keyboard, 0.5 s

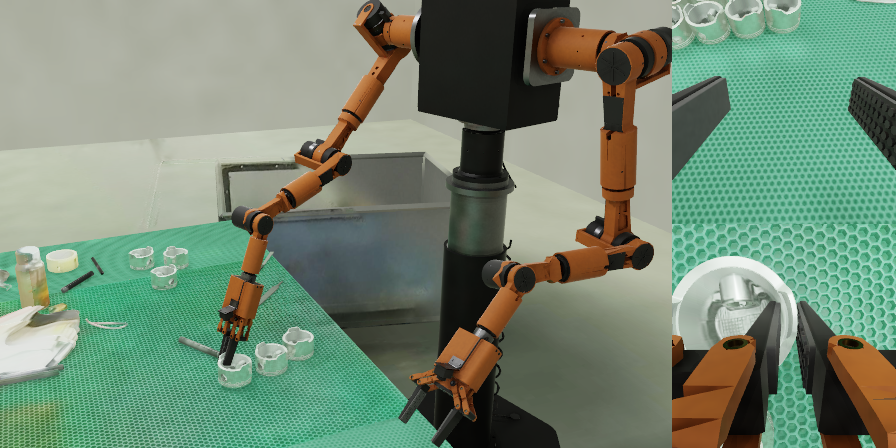R -258 861 1445, -27 92 -29, -74 -1 67, 9. L 139 739 999, -59 67 -45, -60 1 80, 72. Base. Camera 913, 0 34 94, 100 0 0

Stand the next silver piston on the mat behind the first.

R> f7 s1 x9
